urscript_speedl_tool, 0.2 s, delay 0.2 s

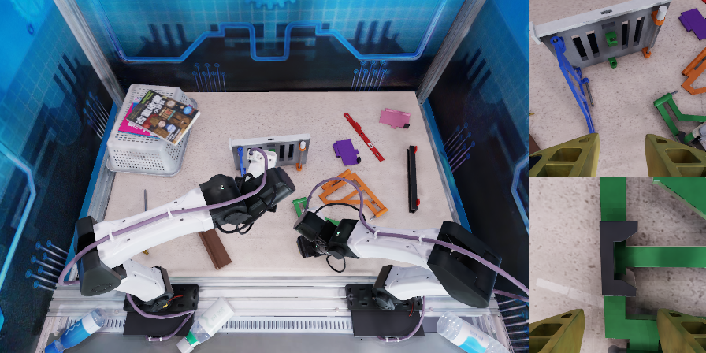R 132 942 303, -15 94 31, 95 5 31, 45. L -14 709 376, 16 72 68, 97 0 -22, 28. Camera 970, -1 87 49, 100 1 0

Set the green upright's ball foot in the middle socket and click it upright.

speedl(in_tool([0.017, -0.003, 0.012, -0.12, 0.16, 0.00]), a=5) # right
rq_move(130) # right
speedl(in_tool([0.000, 0.000, 0.000, 0.00, 0.00, 0.00]), a=5) # left
rq_move(177) # left
